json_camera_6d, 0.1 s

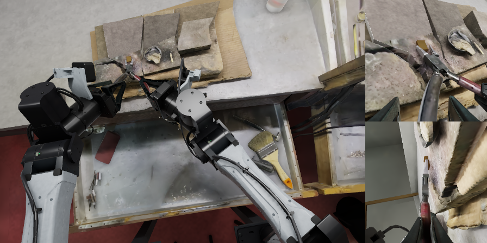R -97 -98 531, -75 -57 34, 9 42 90, 9. L -177 -95 534, 40 -66 64, 89 11 -44, 44. Camera 804, 0 -18 -98
{"right": {"position": [-0.097, -0.098, 0.531], "rotation": [0.657, -0.706, 0.263, 0.086, 0.417, 0.905], "gripper": 0.009}, "left": {"position": [-0.177, -0.095, 0.534], "rotation": [-0.217, -0.742, -0.635, 0.892, 0.114, -0.438], "gripper": 0.044}}

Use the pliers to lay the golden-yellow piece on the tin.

{"right": {"position": [-0.097, -0.098, 0.531], "rotation": [0.657, -0.707, 0.262, 0.087, 0.417, 0.905], "gripper": 0.000}, "left": {"position": [-0.175, -0.092, 0.538], "rotation": [-0.208, -0.753, -0.624, 0.887, 0.123, -0.445], "gripper": 0.045}}
